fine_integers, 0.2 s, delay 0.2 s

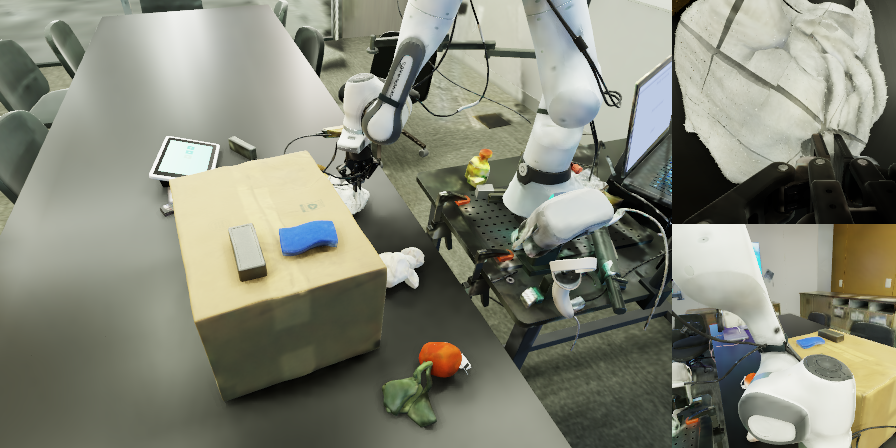R 422 -260 81, 1 0 -100, -99 -14 -1, 9. Camera 735 798 845, -17 -75 -64, -97 23 0
42151,-26013,8069,-23659,20590,-58,891

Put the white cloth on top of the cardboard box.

44685,-28494,21100,-19610,24551,87,2
